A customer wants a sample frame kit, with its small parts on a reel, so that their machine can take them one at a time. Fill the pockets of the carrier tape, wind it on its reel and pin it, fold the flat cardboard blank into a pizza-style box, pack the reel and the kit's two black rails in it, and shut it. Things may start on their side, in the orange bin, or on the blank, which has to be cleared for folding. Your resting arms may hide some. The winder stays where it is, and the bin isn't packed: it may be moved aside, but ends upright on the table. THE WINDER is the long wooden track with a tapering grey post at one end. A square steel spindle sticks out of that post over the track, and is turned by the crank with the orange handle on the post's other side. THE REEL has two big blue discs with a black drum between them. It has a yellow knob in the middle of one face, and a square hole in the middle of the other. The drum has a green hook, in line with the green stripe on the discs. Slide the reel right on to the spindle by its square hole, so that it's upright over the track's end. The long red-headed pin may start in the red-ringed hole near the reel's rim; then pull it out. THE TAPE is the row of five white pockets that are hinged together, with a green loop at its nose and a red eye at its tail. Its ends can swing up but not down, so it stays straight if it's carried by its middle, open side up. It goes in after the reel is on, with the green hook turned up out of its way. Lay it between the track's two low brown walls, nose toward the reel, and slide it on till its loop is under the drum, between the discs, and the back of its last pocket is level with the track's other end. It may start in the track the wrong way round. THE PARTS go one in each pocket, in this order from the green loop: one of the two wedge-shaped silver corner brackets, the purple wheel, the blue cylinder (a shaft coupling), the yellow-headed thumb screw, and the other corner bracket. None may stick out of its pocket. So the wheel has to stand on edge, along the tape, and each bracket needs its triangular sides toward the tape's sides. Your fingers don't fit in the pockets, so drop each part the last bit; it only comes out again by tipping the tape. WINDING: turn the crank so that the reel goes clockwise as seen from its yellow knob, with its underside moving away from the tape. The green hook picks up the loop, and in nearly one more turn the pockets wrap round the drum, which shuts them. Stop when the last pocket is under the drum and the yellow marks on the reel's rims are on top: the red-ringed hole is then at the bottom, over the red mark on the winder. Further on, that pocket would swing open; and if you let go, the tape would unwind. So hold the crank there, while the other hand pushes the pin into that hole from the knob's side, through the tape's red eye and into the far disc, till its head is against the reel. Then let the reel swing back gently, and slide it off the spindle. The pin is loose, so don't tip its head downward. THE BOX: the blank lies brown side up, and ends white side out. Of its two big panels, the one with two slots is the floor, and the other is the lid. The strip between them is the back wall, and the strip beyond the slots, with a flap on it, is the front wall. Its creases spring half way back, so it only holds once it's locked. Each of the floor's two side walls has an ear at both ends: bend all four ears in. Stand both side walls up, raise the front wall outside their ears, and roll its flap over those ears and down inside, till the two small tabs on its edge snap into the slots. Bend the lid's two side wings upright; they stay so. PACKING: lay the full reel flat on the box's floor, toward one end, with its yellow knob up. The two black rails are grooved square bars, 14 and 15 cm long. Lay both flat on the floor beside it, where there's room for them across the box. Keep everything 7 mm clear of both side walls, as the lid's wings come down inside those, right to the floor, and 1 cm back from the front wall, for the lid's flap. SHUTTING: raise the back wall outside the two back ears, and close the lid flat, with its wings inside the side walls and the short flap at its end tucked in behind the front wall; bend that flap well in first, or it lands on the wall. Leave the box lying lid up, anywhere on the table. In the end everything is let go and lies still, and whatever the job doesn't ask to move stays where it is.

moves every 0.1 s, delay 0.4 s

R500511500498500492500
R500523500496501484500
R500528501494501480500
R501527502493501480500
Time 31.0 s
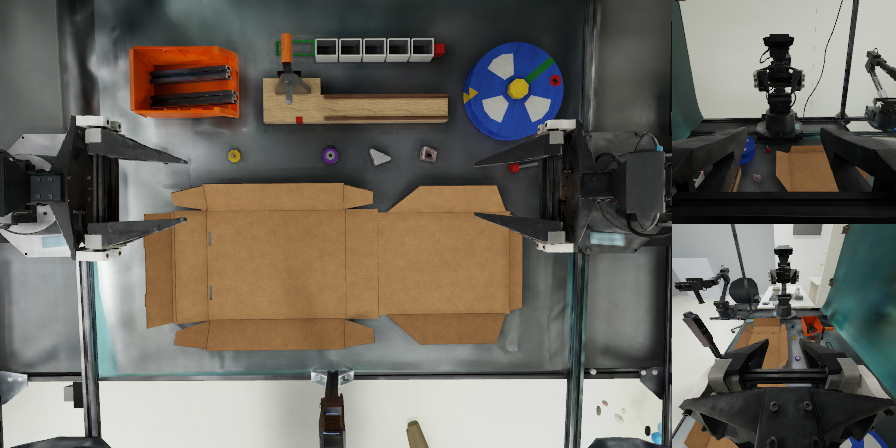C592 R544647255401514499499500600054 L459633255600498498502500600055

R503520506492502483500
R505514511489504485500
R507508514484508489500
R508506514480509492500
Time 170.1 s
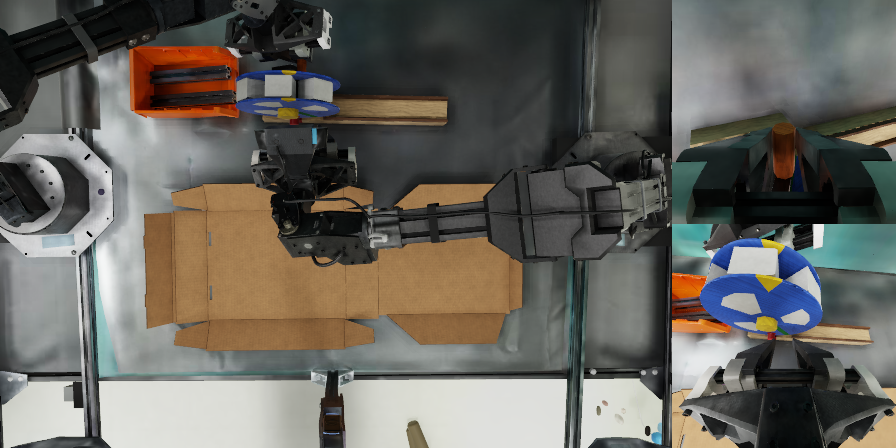C592 R493696280502568573599489507029 L490697309537592489407537502014

R525502472491475494500 L502482501
R526503474492476494500 L499481501
R526505479492476494470 L495481501
R525507483492477494470 L492482501
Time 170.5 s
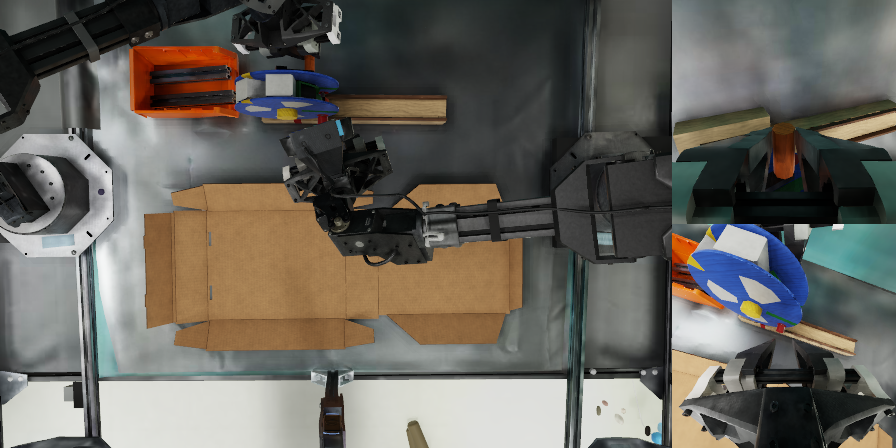C592 R502693277487576564592485536029 L493691309537592489407537502014

R525511490491477493484 L495489501
R525513495491478493500 L498495501
R524516499491478494500 L500497501
R523518503491478494500 L500498501
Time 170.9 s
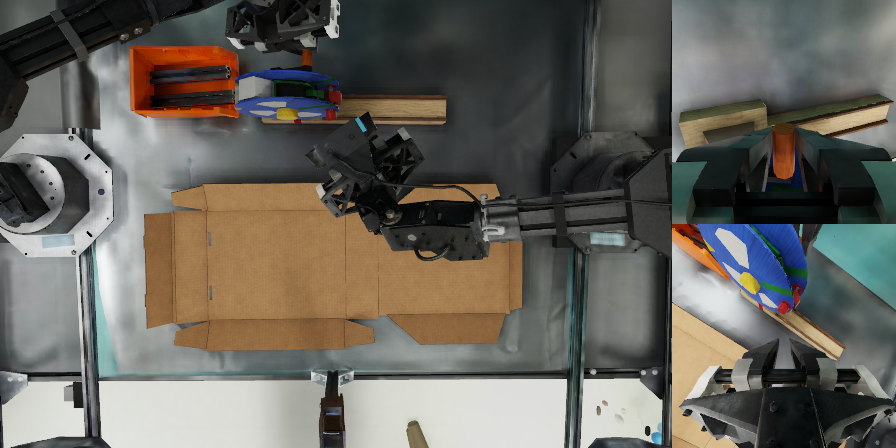C592 R510692274477581554579484558008 L492686309536592489407537502014

R522519505491478494500 L501498500501500499526
R521520507491479494500 L501499500501500499526
R521520507490479494500 L496488503501500500520
R520520506490479494500 L490480505
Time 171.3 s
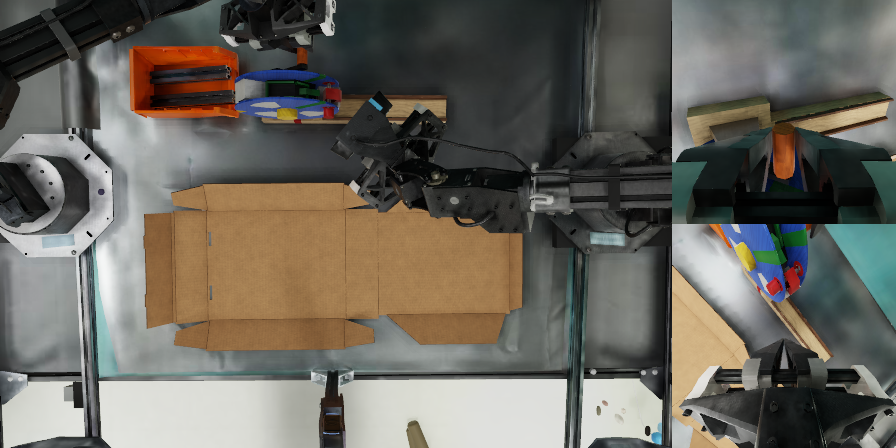C592 R520694278471588537557485581000 L491684309536593489407536502014

R512516498492488496500 L491482506
R511515496492490496500 L492480510
R510516494493487496500 L491480511
R510515497493487496500 L492478512
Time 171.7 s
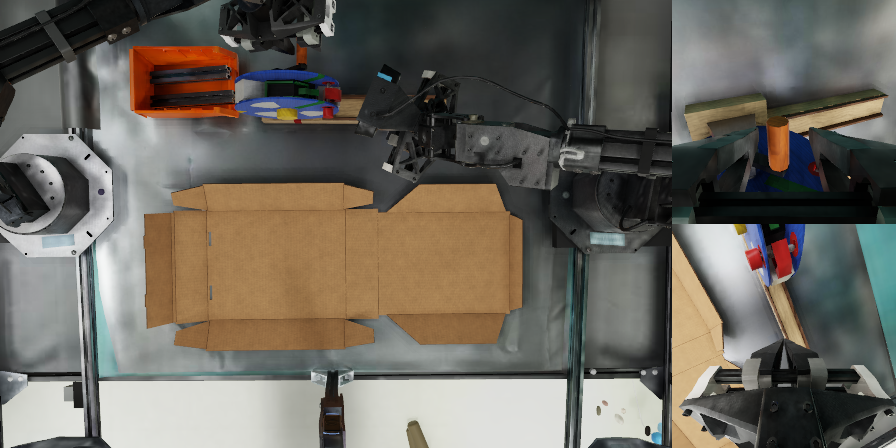C592 R528698286469593522531488594000 L490681308536593488407537503037

R507513496494493497500 L494485510
R505513493494493497500 L497492509
R505514490494492496500 L499496508
R505515491494492496500 L499498507
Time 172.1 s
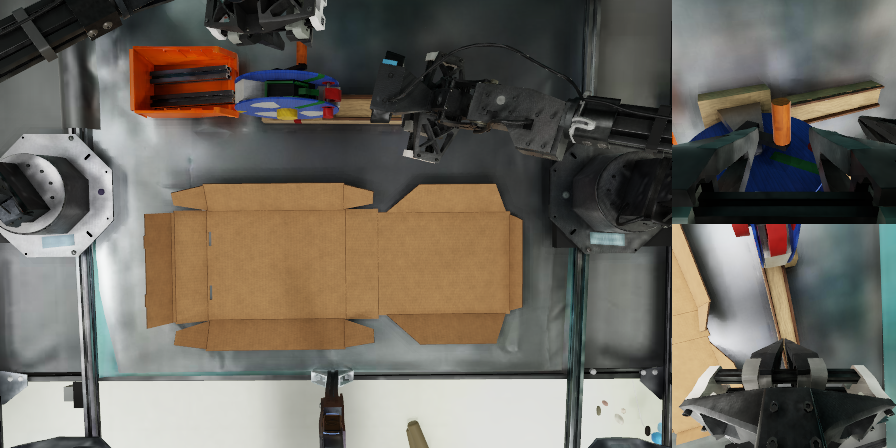C592 R532700290470595513518492598000 L487674309536593488407537504037

R504515492494494496500 L499499507
R503515491495494496500 L499499507
R503515491495493496500 L500499507
R502515491495493497500 L500499504
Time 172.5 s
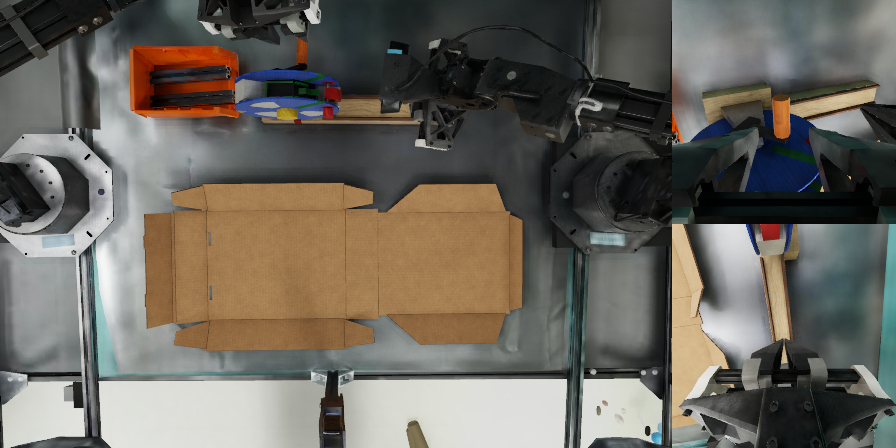C592 R535700292471595508510495599000 L487673309536593488407537504037

R500513490495495497500
R498512488496498498500
R496511487496498498500
R495511487497498498500
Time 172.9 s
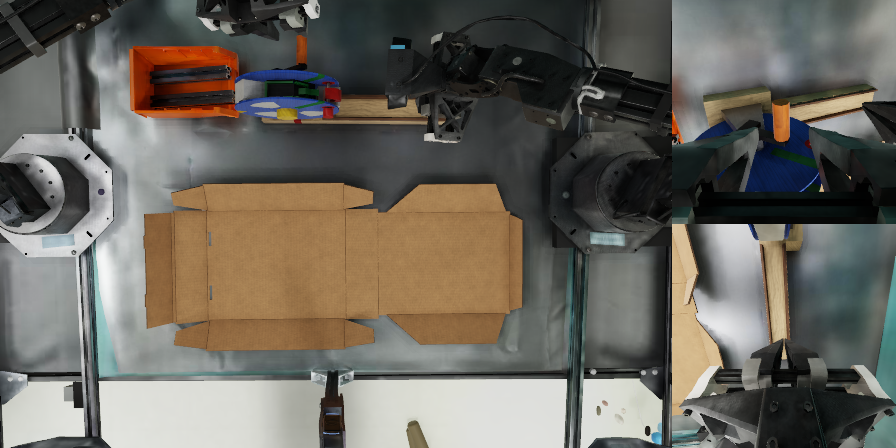C592 R537701294473596504505497600000 L486672311537592489407537503037

R495511487497498498500
R495511487497498498500
R494507489498498499500
R495504492
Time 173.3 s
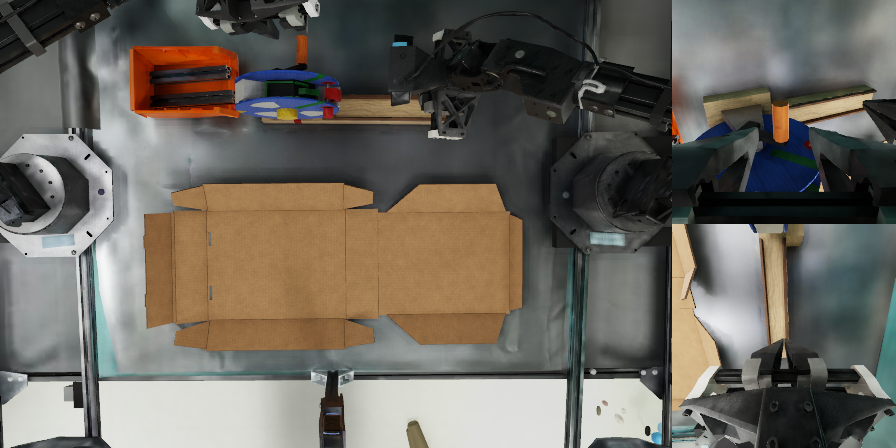C592 R538702294473596503503498600000 L486672311537592490407537503037

R497502496
R499501498
hold
hold
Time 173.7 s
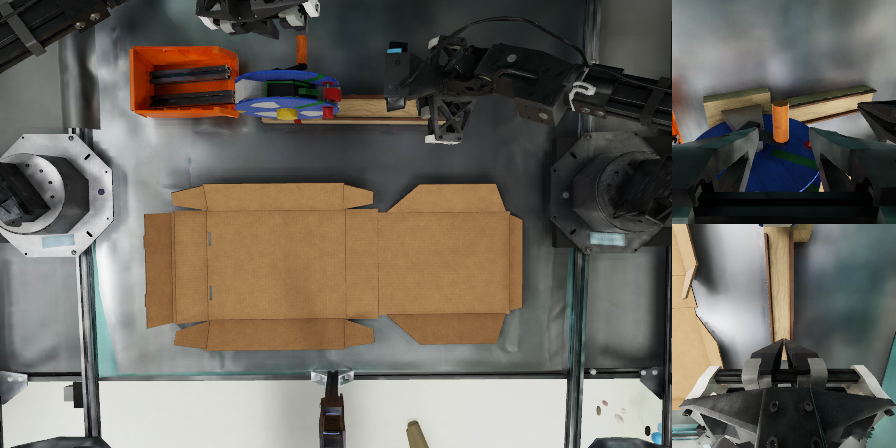C592 R537704292475597500502500600000 L486672311537592490407537503037

L487500500507504502516
L475497500514508504516
L466493498519511505509
L463492497520512505500
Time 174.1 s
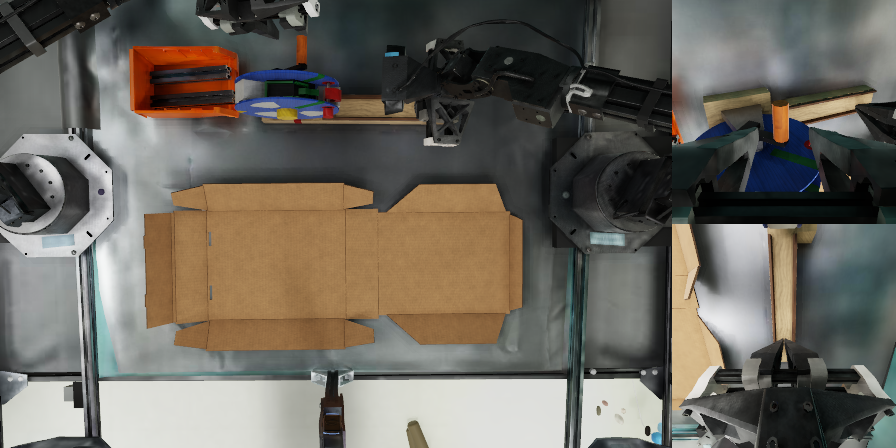C592 R537704291475597500502500600000 L486672311537592490407537503037

L463493495520513505500
L463494495520513506500
L463495495520512506500
L464496495520512506500
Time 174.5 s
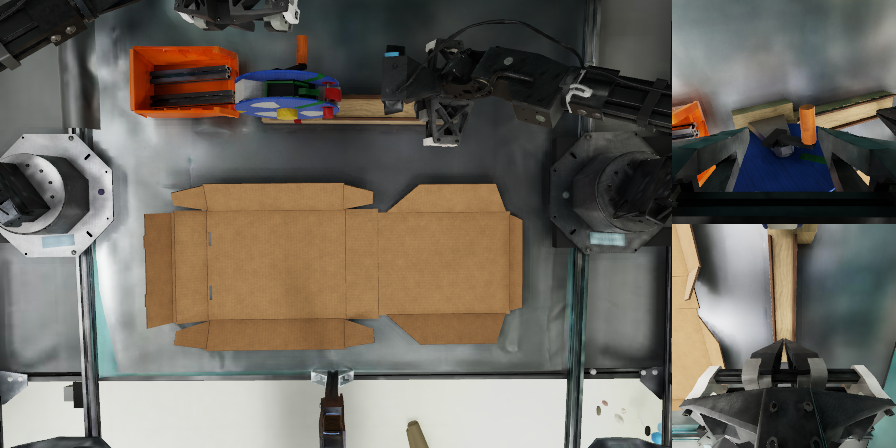C592 R537704291475597500502500600000 L476670312532595504406530517052

L468497491520513508500
L472498488520513509500
L479501481520512510500
L483501478520511511500
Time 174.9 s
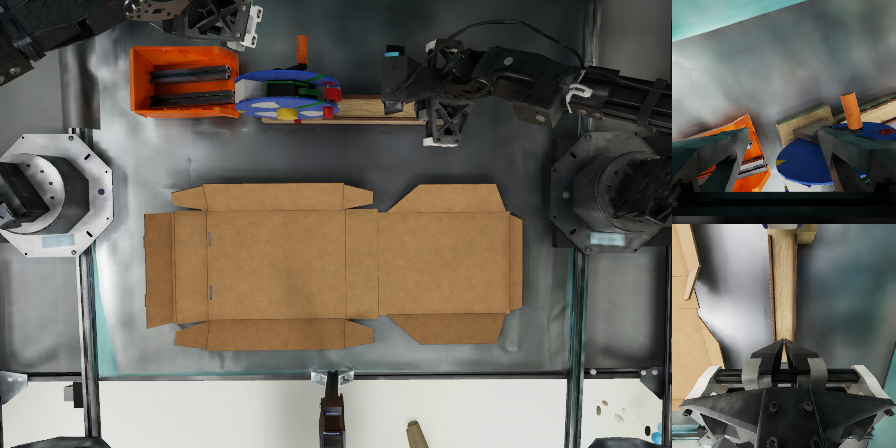C592 R537704291475597500502500600000 L464667312528593523408519536052

L489502473519511512500
L492503470519511513500
L495504468519511514500
L497504468519511515500
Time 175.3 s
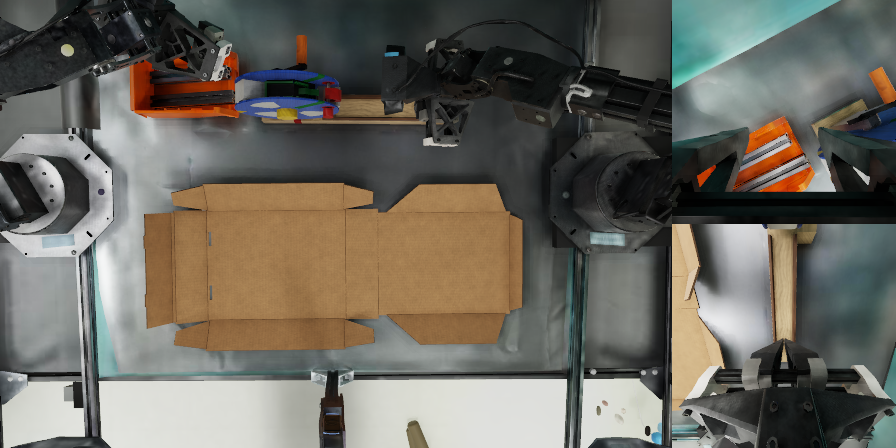C592 R537704291475597500502500600000 L456666308524588540412502548052

L497503469519510515500
L497504468520510515500
L497505469520509516500
L498505470520509516500
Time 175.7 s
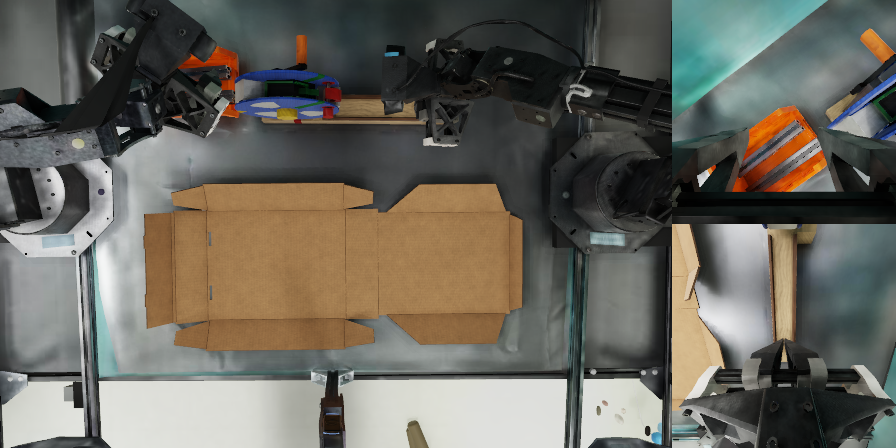C592 R537704291475597500502500600000 L455665297519580556420480556052

L501507475520508516500
L503508478520508516500
L508511483520507516500
L512512486520506516500
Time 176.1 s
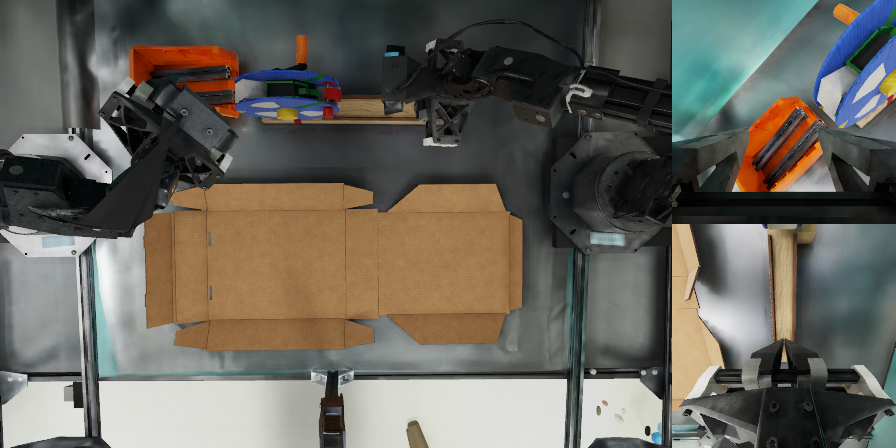C592 R537704291475597500502500600000 L455665284514568572433453557052

L518513490520505516500
L522514493519504516500
L524516496519503516500
L524516497519503516500
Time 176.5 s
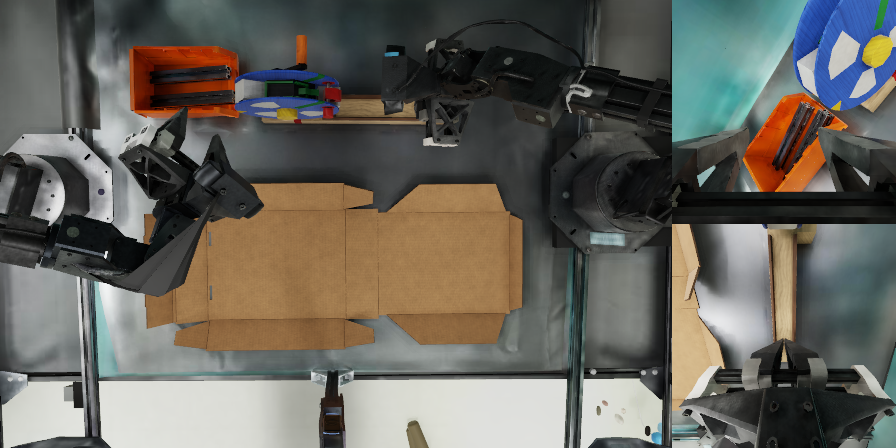C592 R537704291475597500502500600000 L457669277509553585449430549052

L525516497519504516500
L525516497519504517500
L526516498519504516500
L525515500517503515500
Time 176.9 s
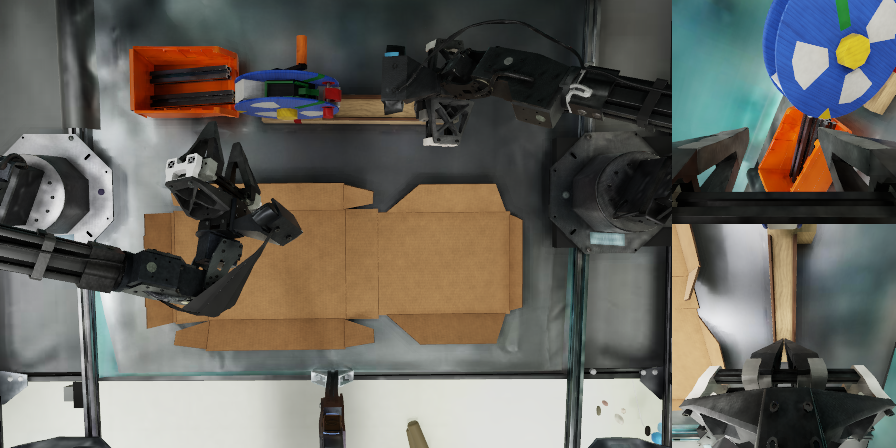C592 R537704291475597500502500600000 L464674275504537593463414536052

L518510501513502510500
L514507504510501507500
L512505507508500506500
L511504508507500505500
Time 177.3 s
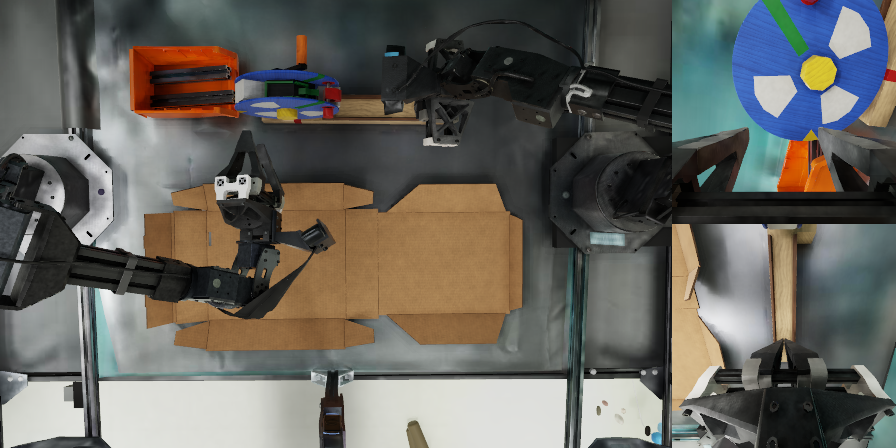C592 R537704291475597500502500600000 L475682274503516599485402516052

L508503507507500504500
L507501506506500503500
L506501504505500503500
L505501504505500502500
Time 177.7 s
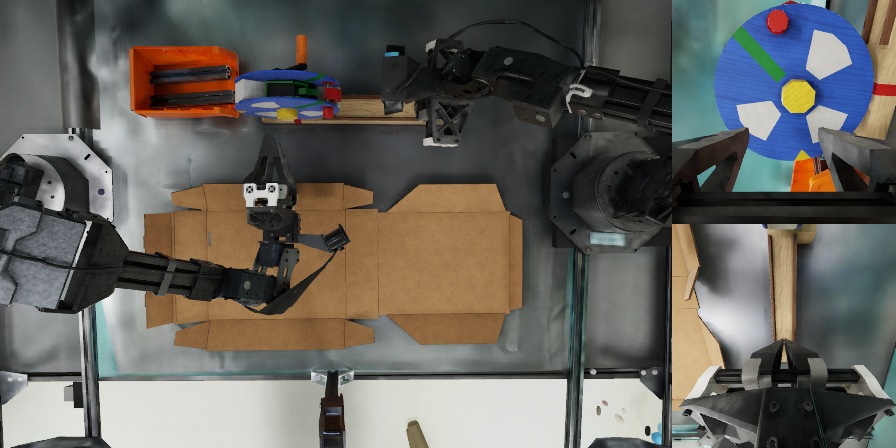C592 R537704291475597500502500600000 L480685275502508600494401508052

L505501504505500502500
L505500505505500503500
L503499504504500502500
L501497503
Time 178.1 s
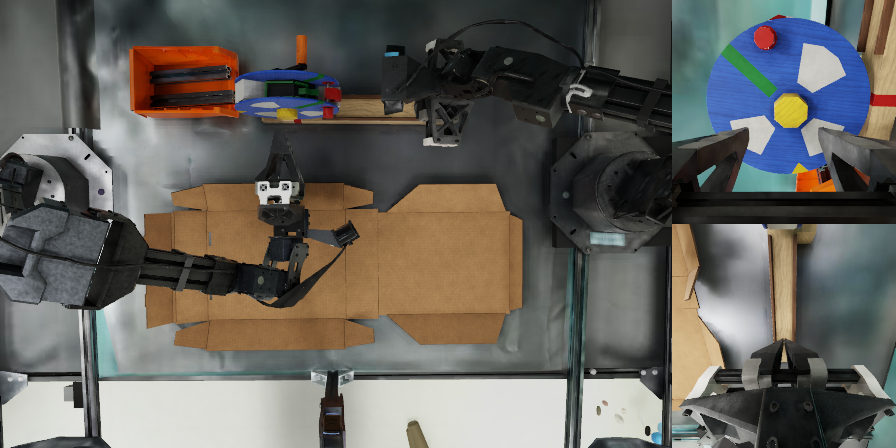C592 R537704291475597500502500600000 L482687276502504600498400504052

L499496501
L499496501
L499496501
L499497501
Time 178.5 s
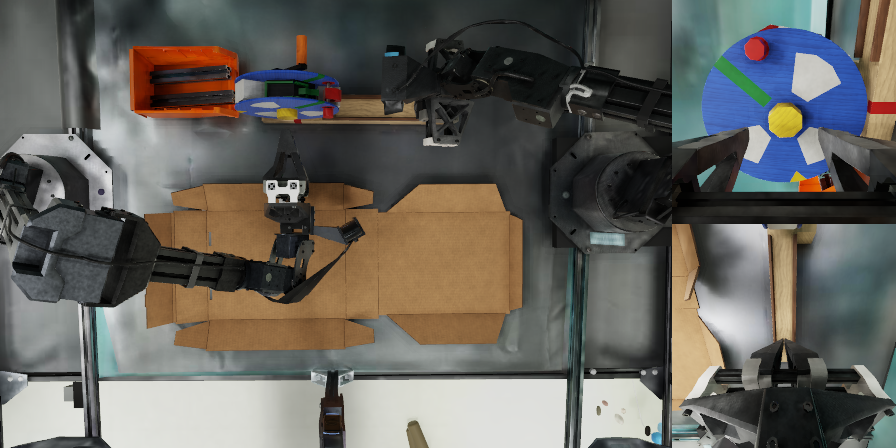C592 R537704291475597500502500600000 L484688277502501600500400501052

L499498500
L498499500
hold
hold
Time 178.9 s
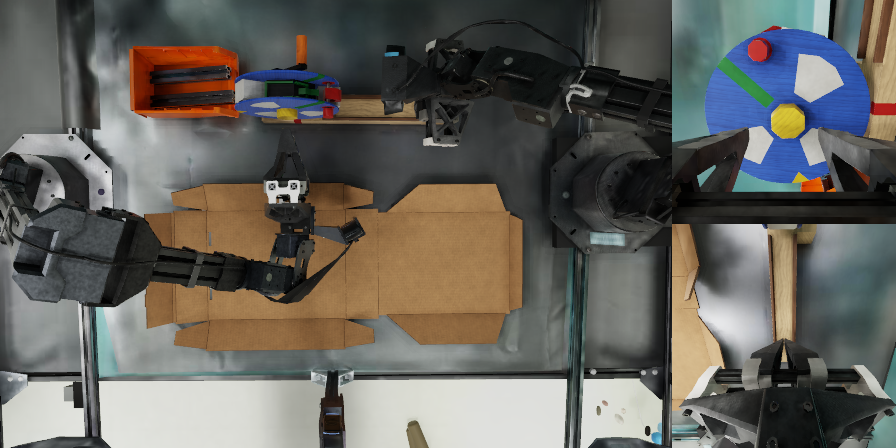C592 R537704291475597500502500600000 L484688277502500600500400500052

hold
hold
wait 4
R500504500 L501502502
R499508501 L501505504
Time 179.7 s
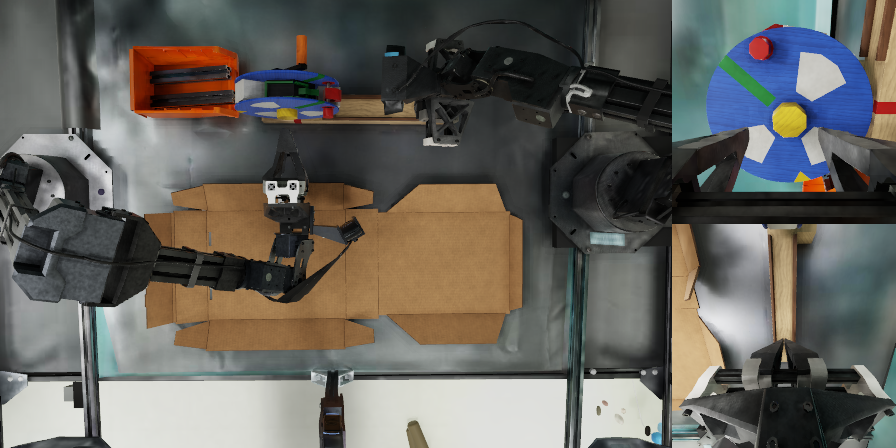C592 R537704291475597500502500600000 L484687277502499600501400499052

R499510500 L501505504
R499510500500499501500 L501505503
R500509500 L500505502
R501510499 L501504501
R503511499 L501504501
R503511499499499499500 L501504501
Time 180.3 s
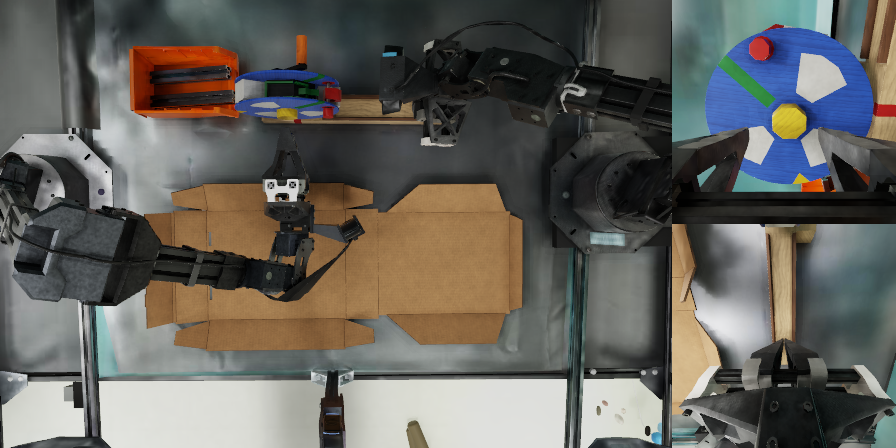C592 R536706292475597500502500600000 L484688278502499600499400499052

R503507499 L500503501
R504507500 L500502501
R504507499
R504507500
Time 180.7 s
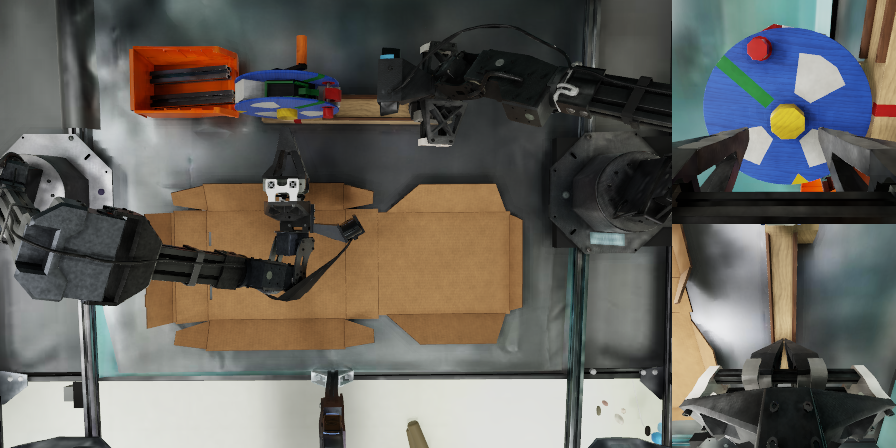C592 R535708292473596500501500600000 L484688278502499600500400499052

R504507499
R504507499
R504507499
R504507499
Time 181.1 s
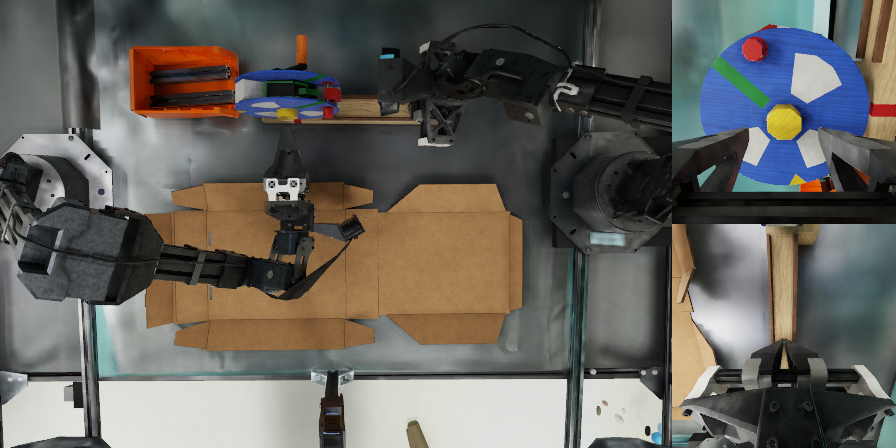C592 R535708292473596500501501600000 L484689278502499600500400499052

R504507500 L500500507
R504507500 L500500511
R504507500 L500500513
R504507499 L499499512
R504507499 L499499509
R504507499 L499499508
R504507500 L500498509
R504507500 L499498509
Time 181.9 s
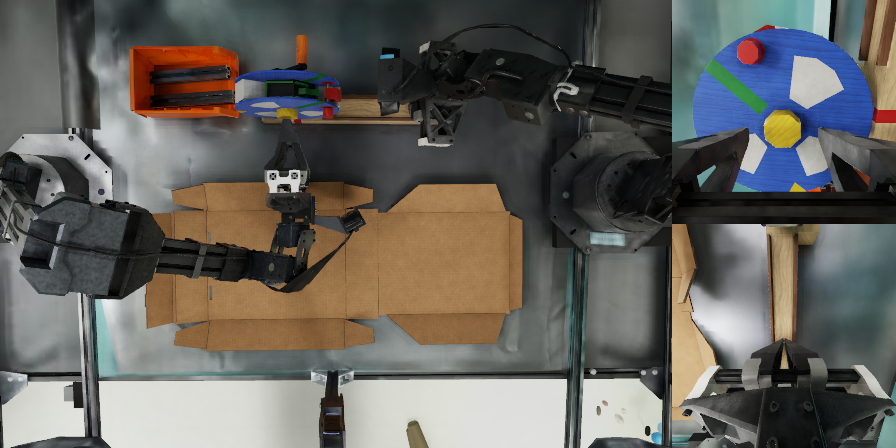C592 R535708292473596500501501600000 L484689282502499600500400499052

R504507500 L499497506
R504507499 L499496503
R504507499 L500496501
R504507499 L500496500
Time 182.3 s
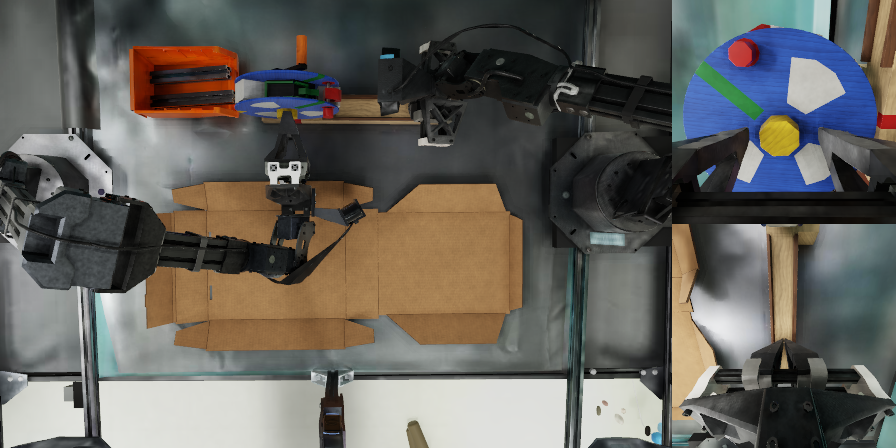C592 R535708292473596500501501600000 L484690285502499600501400499052

R504507500 L500496500
R504507500 L500496500
R504507500 L500496500
R504507499 L499497500
R504507499
R504507500
R504507500
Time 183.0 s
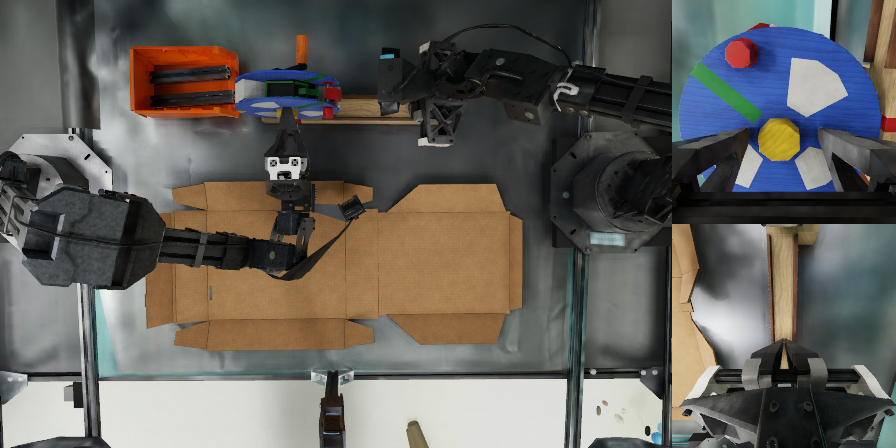C592 R535708292473596500501501600000 L484689286502499600501400499052

R504507500 L500500500500500499460
R504507499 L500500500500499499460
R504507499 L500500500500500499461
R504507500 L500500500500500500471
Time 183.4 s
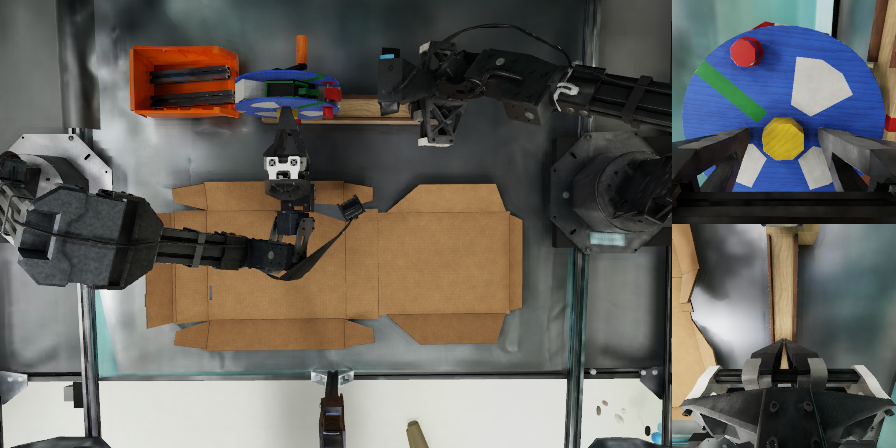C592 R535708292473596500501501600000 L484689286502499600500400499052

R504507500 L500500500500500500471
R504507500 L500500500500500500471
R504507499
R504507499
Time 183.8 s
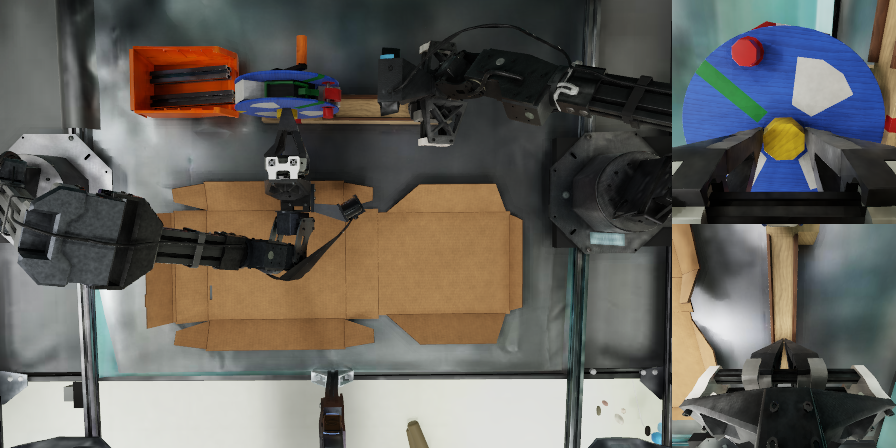C592 R535708292473596500501501600000 L484689286502499600500400499030

R504507500
R504507500
R504507500
R504507499
R504507499
R504507500
R504507500 L500500495
R504507500 L500500491
R504507499 L500500487
R504507499 L500500483
R504507500 L500500481
R504507500 L500500481
R504507500 L500500483
R504507499 L501501486
R504507499 L501500487
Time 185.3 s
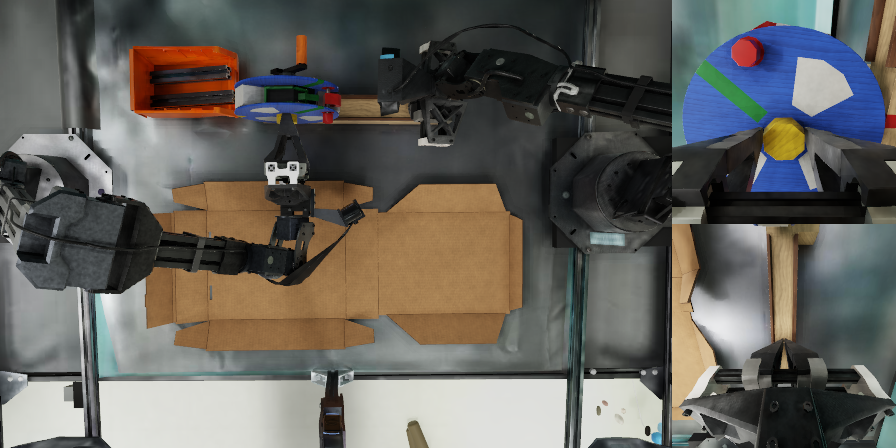C592 R535708292473596500501501600000 L484689282502500600499400500030

R504507500 L502501488
R504507500 L502501488
R504507500 L503501487
R504507499 L503501490
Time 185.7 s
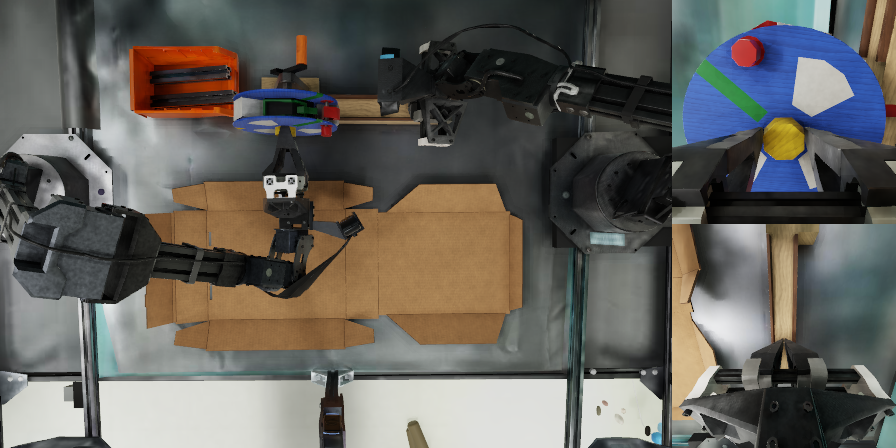C592 R535708292473596500501501600000 L483688278501500600499400500030

R504507499 L503501493
R504507500 L502502495
R504507500 L502501496
R504507500 L502501496
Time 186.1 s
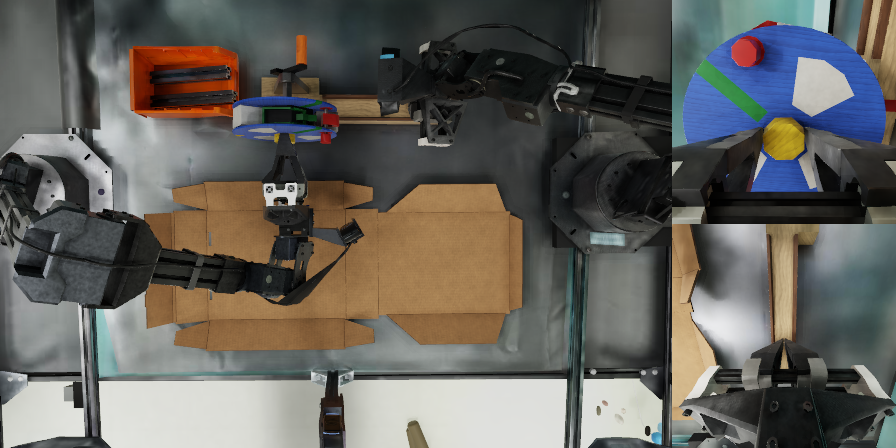C592 R535708292473596500501501600000 L483688276501500600499400500030

R504507499 L502501497
R504507499 L502501498
R504507500
R504507500
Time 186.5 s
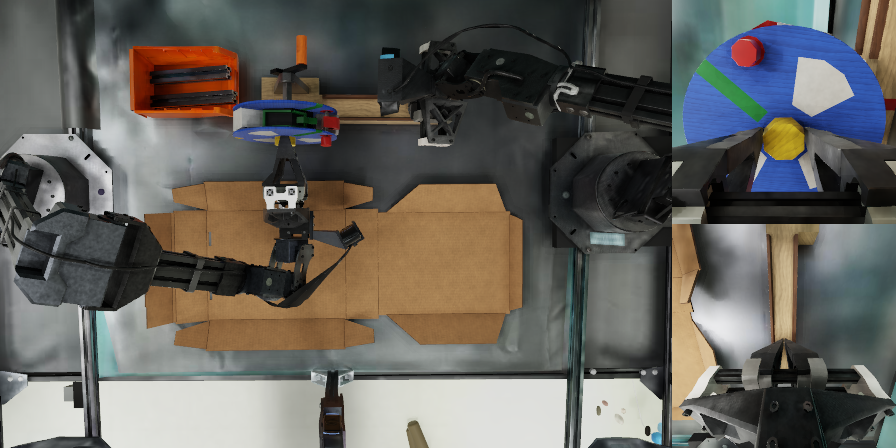C592 R535708292473596500501501600000 L483688275501500600499400500030

R504507500
R504507499
R502484499 L499483491496500501490
R501462499 L497465483493500503490
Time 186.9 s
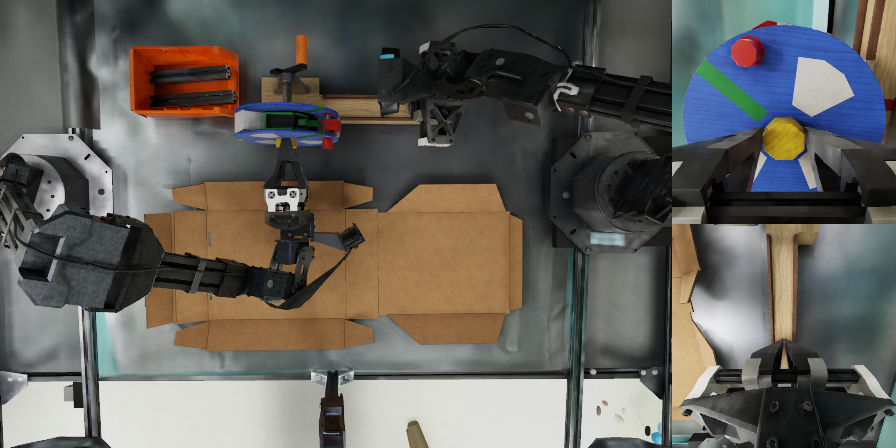C592 R535708292473596500501501600000 L484688275502499600500400499030

R506458487499499497540 L495467479488500503490
R510466475498498496540 L493479480485500502490
R513478469497498494535 L493492484485500503490
R515485466496498493515 L493496487485501503490
R519490464495498492505 L493496487485501503490
R521493463495498492500 L493496486484501504490
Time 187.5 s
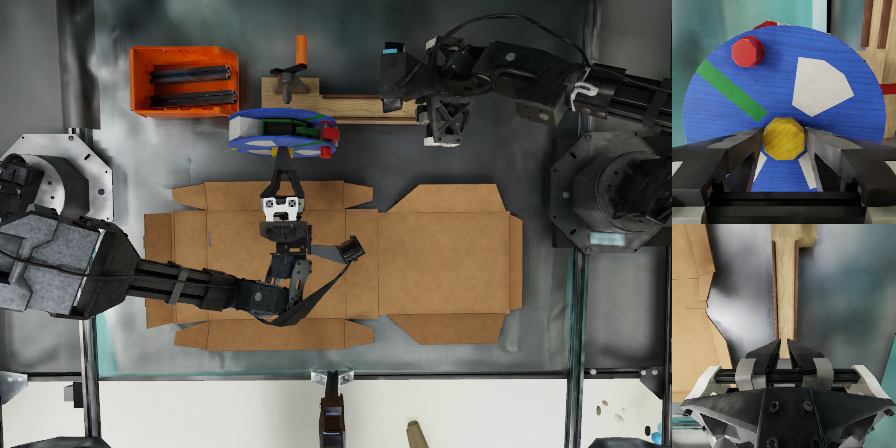C592 R538699288478598497501503600030 L482681268502510599507401510030

R515496475497498495500 L494497490489501503490
R515497474496498495500 L495497490489502502490
R518497470495499493500 L494497489488502503490
R522496462495499492500 L493497486485502503490
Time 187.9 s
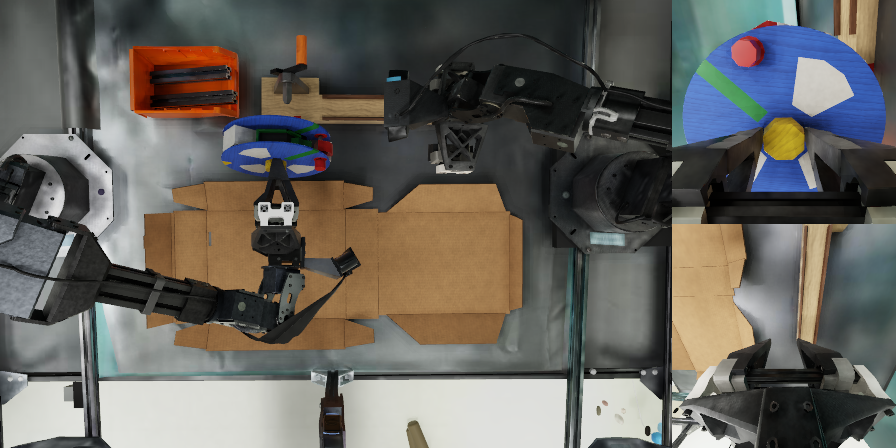C592 R543694276488599491500509600045 L480680264501527596514405526030

R516497473496499495500 L495497490490502502490
R512512481497498496500 L494498489488502502490
R511526485498499496500 L493498486485503504490
R511530486498500496500 L493497486486503504490
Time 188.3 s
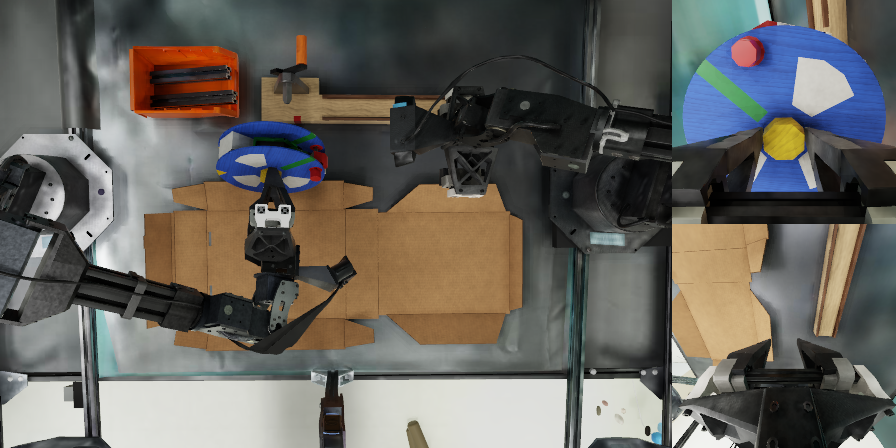C592 R548693266495599486500514599045 L478680260501539592519410538030

R507520489498500497500 L492497483483504504490
R505510495 L491497480480505505490
R504505499 L490498478478505505490
R504504499 L489498477477506504490
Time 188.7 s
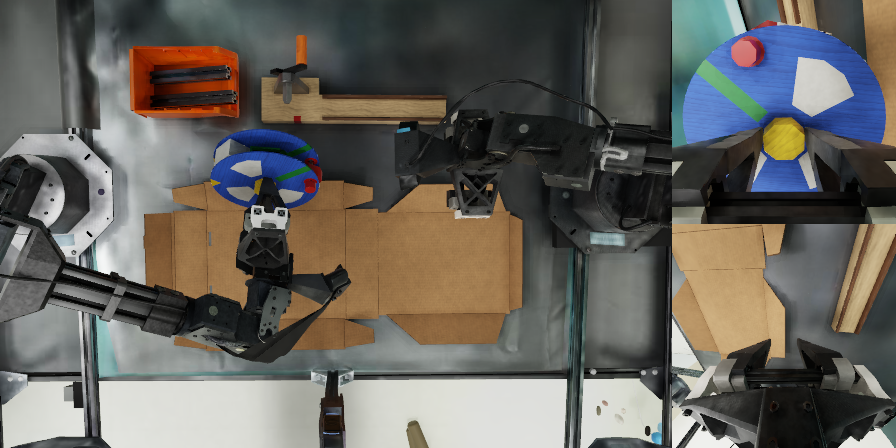C592 R551698260499599483499517599045 L476680256501552586525417550030

R504504499 L489498476477507504490
R503503500 L489498475477507504490
R502502500 L489499476477507504490
L489500476477507504490
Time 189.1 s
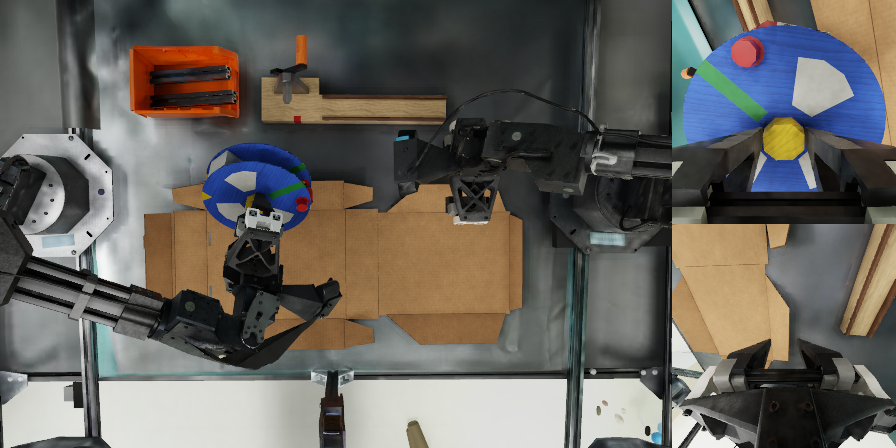C592 R551700259500598482500518598045 L473679250500570571535433566030

L489499476477507503490
L490499478477507503490
L490499478476507502490
L489499477476507502490
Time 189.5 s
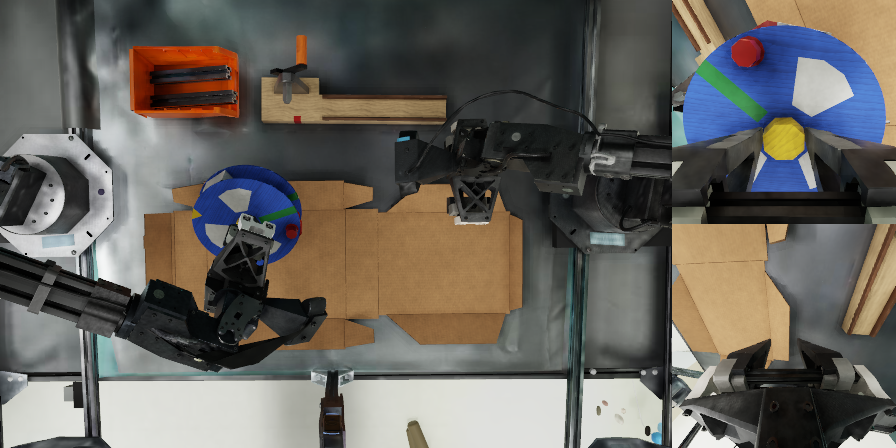C592 R552701258500598482500518598045 L469679241501586550546455576030

L490499477476507501490
L491499476477508501490
L494500475481512501490
L498502475486516500490
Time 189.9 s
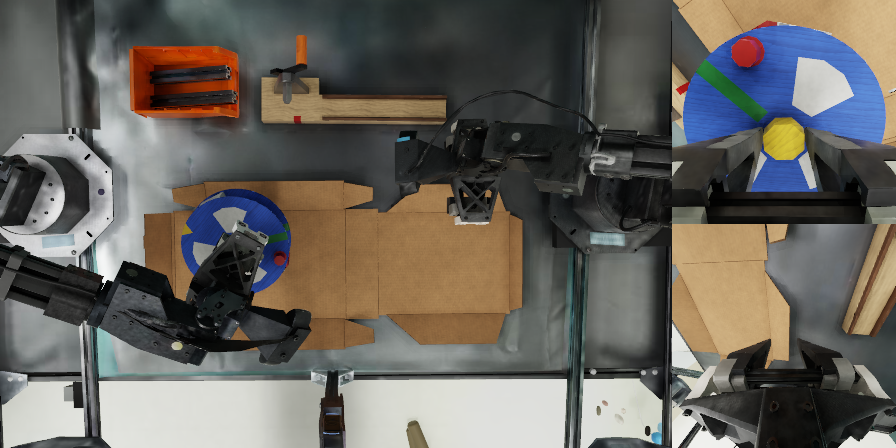C592 R552701258501598482500518598045 L465678233500596526556478580030

L501503475491519500490
L502503474494521500490
L503504472495522500490
L506504472495522499490
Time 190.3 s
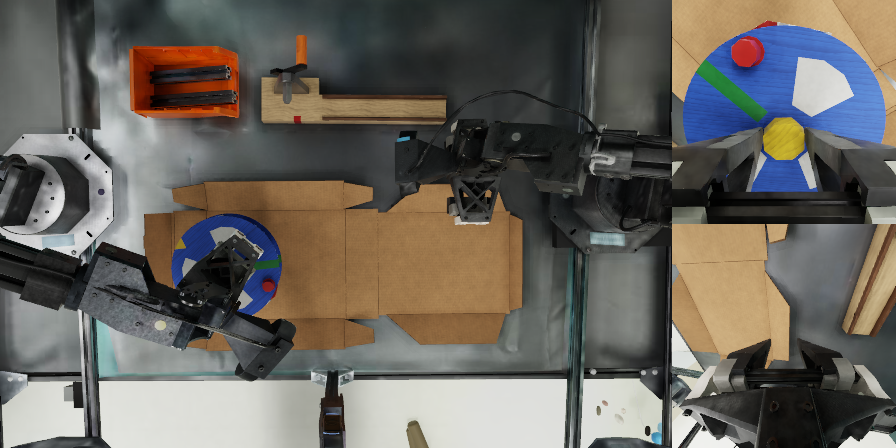C592 R552701258501598482500518598046 L462678226500600506569496573030

L507504472496522499490
L507504472496522499490
L507504472497523500490
L508503473497522500490
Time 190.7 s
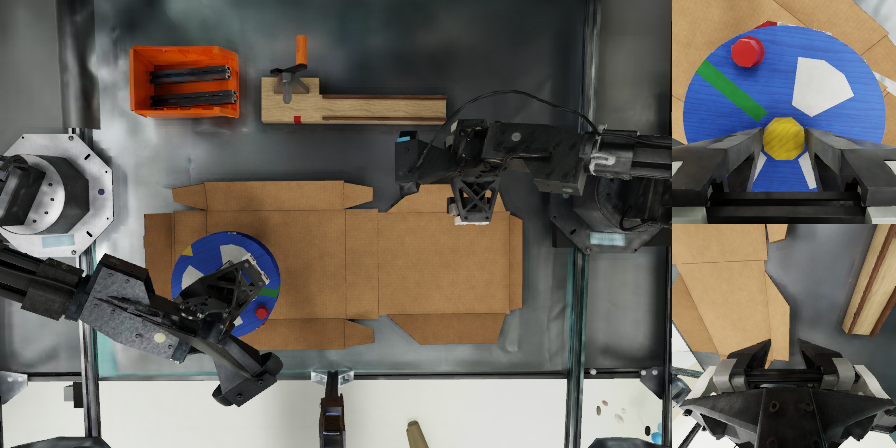C592 R552701258501598482500518598046 L462679221499600504584499554030

L508503473497522499490
L507503472496522499490
L506503472496522499490
L507503473497522500490
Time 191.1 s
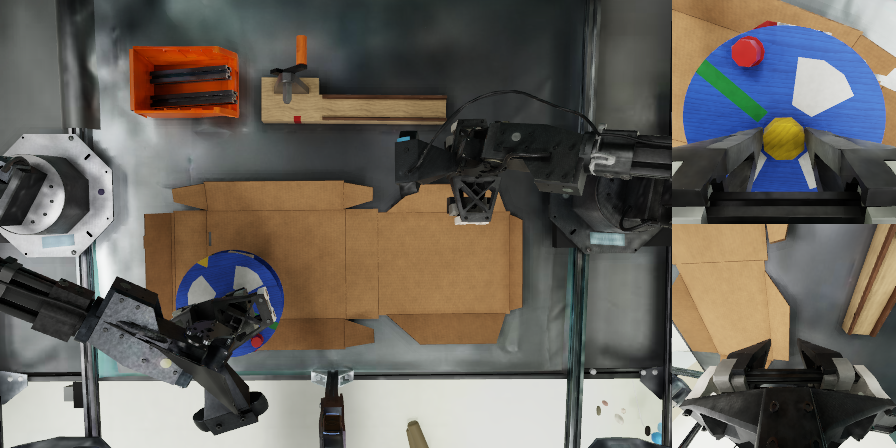C592 R552701258501598482500518598046 L463680213499600503596500528030

L507502474497521500490
L506502477497518500490
L505501480496514499490
L503501485497508499490
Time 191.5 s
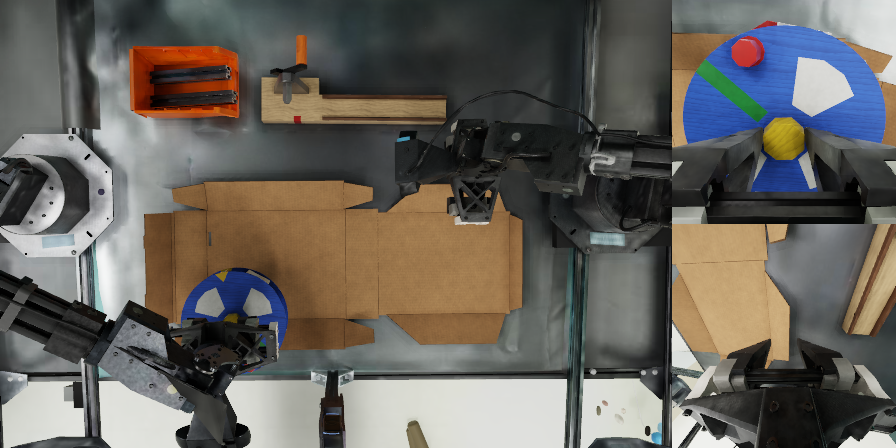C592 R552701258501598482500518598046 L464682206500600503600500500030

L504500486497507499490
L504500486497508500490
L504500485496509500490
L504500485496509500490
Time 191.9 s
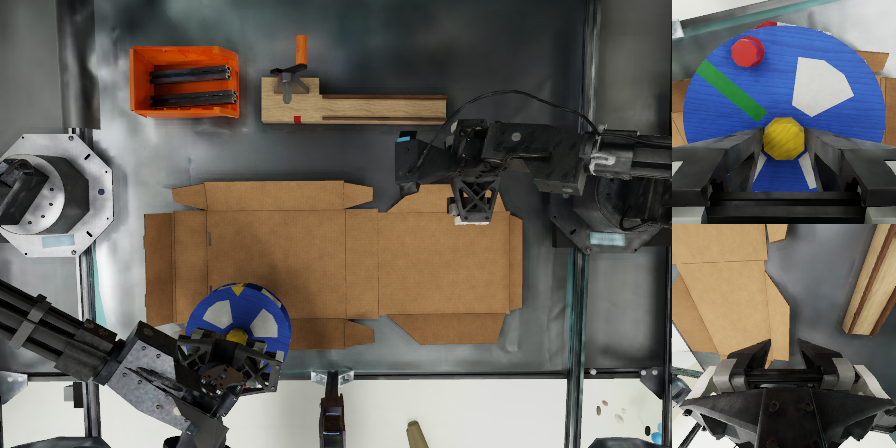C592 R552701258501598482500518598046 L465683201499600503598501479030

L504501484496509500490
L502500486497506499490
L502499489497502499490
L502499492497501499490
